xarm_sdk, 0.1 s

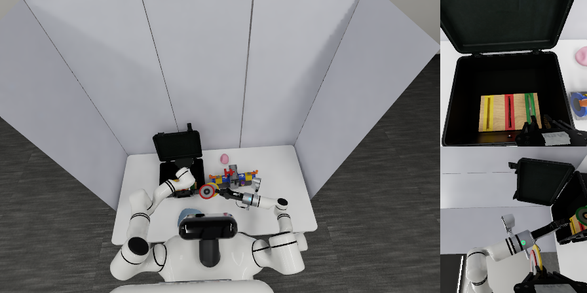R 336 -27 283, 29 96 0, 1 0 -100, 3. L 468 127 146, 37 4 -93, 9 -100 0, 19. Camera -125 -44 1376, 56 -1 -83, -4 -100 -2
right.set_servo_cartesian([336.3, -26.8, 282.8, -89.9, -0.3, -16.7])
right.set_gripper_position(41)
left.set_servo_cartesian([467.9, 126.8, 146.2, -179.8, -21.9, 5.0])
left.set_gripper_position(266)

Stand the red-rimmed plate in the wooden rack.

right.set_servo_cartesian([336.3, -26.8, 283.0, -89.8, -0.4, -16.6])
right.set_gripper_position(0)
left.set_servo_cartesian([469.4, 127.8, 146.3, -179.9, -21.8, 5.3])
left.set_gripper_position(275)
